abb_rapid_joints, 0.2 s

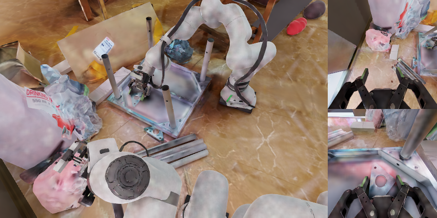R joints -47 70 58 -121 12 166 -106, 568 -114 17, 9 83 -55, 99 -11 -1, 86. L joints 5 -63 6 -160 1 127 10, 351 441 412, 50 0 -87, 0 -100 0, 85. Camera 100 490 1024, 22 -50 -84, -92 -40 0
T_ROB_R: MoveAbsJ [-46.5,70.0,58.2,-120.6,12.0,165.9,-106.1], vmax, fine, tool0;
T_ROB_R: g_MoveTo 85.6;
T_ROB_L: MoveAbsJ [5.0,-62.9,5.7,-159.8,0.9,126.6,10.4], vmax, fine, tool0;
T_ROB_L: g_MoveTo 85.0;

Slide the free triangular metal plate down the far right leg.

T_ROB_R: MoveAbsJ [-46.9,70.8,58.3,-120.3,11.9,165.7,-106.9], vmax, fine, tool0;
T_ROB_L: g_MoveTo 85.6;
